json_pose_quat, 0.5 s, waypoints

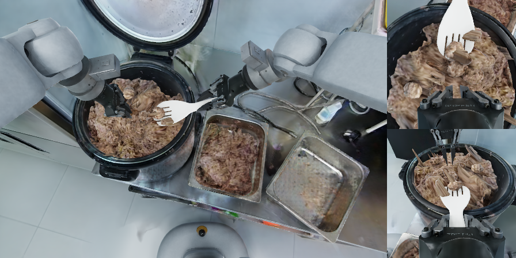R 504 23 323, 2 70 -72, 100 -2 0, 31. L 490 236 301, 9 -21 -97, -99 -12 -7, 16. Camera 180 52 876, 40 -1 -91, -4 -100 0
{"right": {"position": [0.504, 0.023, 0.323], "rotation": [0.262, -0.662, -0.649, -0.269], "gripper": 0.031}, "left": {"position": [0.490, 0.236, 0.301], "rotation": [0.046, 0.742, -0.660, 0.104], "gripper": 0.016}}

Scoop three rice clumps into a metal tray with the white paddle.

{"right": {"position": [0.504, 0.022, 0.321], "rotation": [0.262, -0.662, -0.650, -0.266], "gripper": 0.000}, "left": {"position": [0.492, 0.236, 0.302], "rotation": [0.045, 0.743, -0.659, 0.105], "gripper": 0.017}}
